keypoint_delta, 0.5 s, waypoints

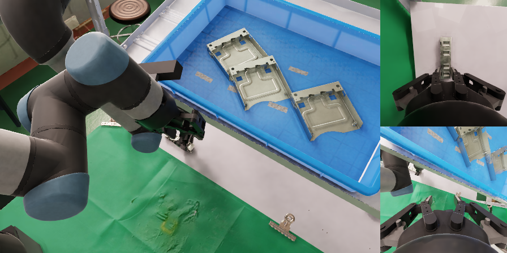R -11 548 386, 44 88 17, 88 -38 -30, 59. L -9 935 616, -4 100 3, 56 0 83, 28. Camera 846, 0 80 59, 100 0 0

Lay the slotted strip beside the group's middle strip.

L499478499485499478516499524
